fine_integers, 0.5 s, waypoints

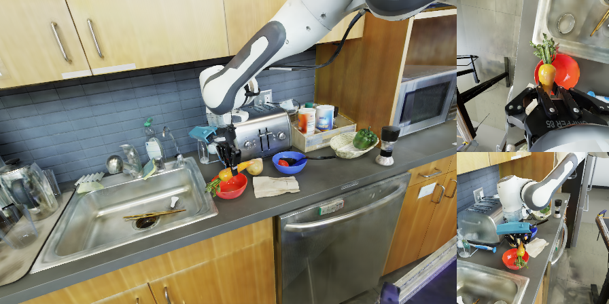R 590 317 103, -14 -2 -99, 99 5 -14, 30. Camera -24 598 493, 83 -37 -42, -46 -88 -12
59011,31725,10339,-20922,-22121,1701,2963

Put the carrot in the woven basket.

56299,10510,13232,-20851,-22139,1580,19
